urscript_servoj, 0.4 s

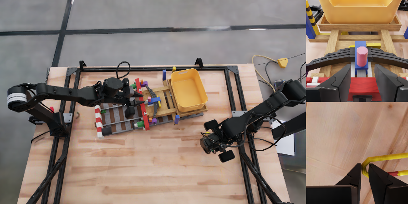R joints 26 76 40 -55 -1 8, -85 -292 48, 0 0 -100, 95 32 0, 8. L joints 17 87 41 14 5 4, 115 53 141, 18 -85 -50, -98 -21 0, 27. Camera -315 -10 1017, 43 1 -90, -1 -100 -1
servoj([0.4536, 1.3332, 0.7030, -0.9564, -0.0148, 0.1380]) # right
rq_move(230) # right
servoj([0.3013, 1.5164, 0.7165, 0.2512, 0.0851, 0.0622]) # left
rq_move(169) # left

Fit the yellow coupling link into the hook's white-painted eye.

servoj([0.4344, 1.3202, 0.7598, -0.9392, 0.0070, 0.1332]) # right
rq_move(255) # right
rq_move(168) # left
